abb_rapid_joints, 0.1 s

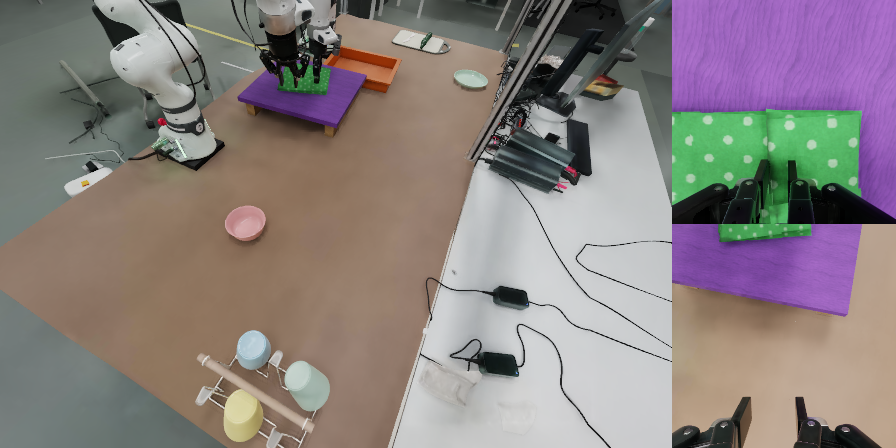R joints -3 -31 12 -144 24 108 -110, 350 -384 320, -10 28 -96, 94 34 -1, 40. L joints 44 -54 -103 -120 -63 116 -49, 227 18 117, -2 -1 -100, 39 -92 0, 19. Camera 831 -1084 771, -21 54 -82, 89 45 6
T_ROB_R: MoveAbsJ [-2.5,-30.6,12.0,-143.8,24.0,108.2,-109.7], vmax, fine, tool0;
T_ROB_R: g_MoveTo 40.4;
T_ROB_L: MoveAbsJ [43.9,-54.1,-103.3,-120.1,-62.7,116.0,-49.0], vmax, fine, tool0;
T_ROB_L: g_MoveTo 19.1;

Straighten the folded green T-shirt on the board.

T_ROB_R: g_MoveTo 39.7;
T_ROB_L: MoveAbsJ [44.6,-55.0,-104.7,-120.7,-63.4,117.7,-47.8], vmax, fine, tool0;
T_ROB_L: g_MoveTo 0.0;
